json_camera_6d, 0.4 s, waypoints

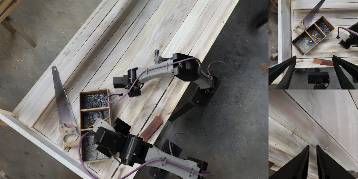R -5 12 1183, -1 28 96, -18 -94 27, 17. L -101 183 837, -39 -2 92, 55 -80 22, 90. Camera 1169, 0 -27 -96
{"right": {"position": [-0.005, 0.012, 1.183], "rotation": [-0.983, 0.171, -0.059, -0.181, -0.945, 0.273], "gripper": 0.017}, "left": {"position": [-0.101, 0.183, 0.837], "rotation": [-0.734, -0.595, -0.327, 0.553, -0.803, 0.220], "gripper": 0.090}}

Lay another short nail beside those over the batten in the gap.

{"right": {"position": [-0.032, 0.033, 1.148], "rotation": [-0.997, -0.057, -0.048, 0.041, -0.958, 0.285], "gripper": 0.018}, "left": {"position": [-0.101, 0.183, 0.837], "rotation": [-0.734, -0.595, -0.327, 0.553, -0.803, 0.220], "gripper": 0.090}}
